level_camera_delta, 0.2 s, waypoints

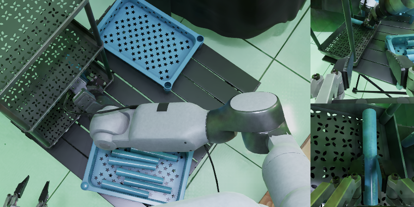R -205 1305 388, -29 70 65, 66 -34 66, 18. L -283 1143 71, 21 50 84, 97 0 -25, 45. Camera 1334, 0 97 23, 100 0 0

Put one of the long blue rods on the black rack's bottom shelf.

R500500500500500500513 L500500500500500500499
